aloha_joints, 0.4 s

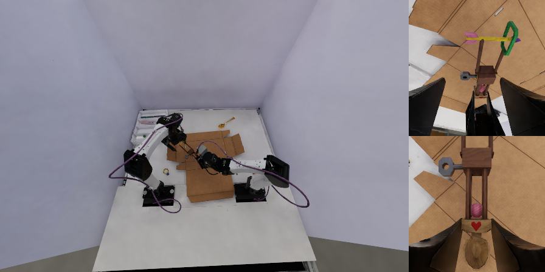R joints 67 81 38 8 17 13, 185 25 109, 58 61 -54, 72 -70 -1, 40. L joints -25 93 86 -77 -4 -75, 264 162 176, 13 2 -99, 77 -63 8, 82. Camera -167 16 957, 54 -3 -84, -3 -100 1
[-0.433, 1.622, 1.493, -1.340, -0.068, -1.301, 0.88, 1.172, 1.405, 0.669, 0.132, 0.302, 0.220, 0.43]

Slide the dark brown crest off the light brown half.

[-0.433, 1.643, 1.491, -1.365, -0.107, -1.325, 0.89, 1.217, 1.487, 0.762, 0.123, 0.283, 0.160, 0.00]
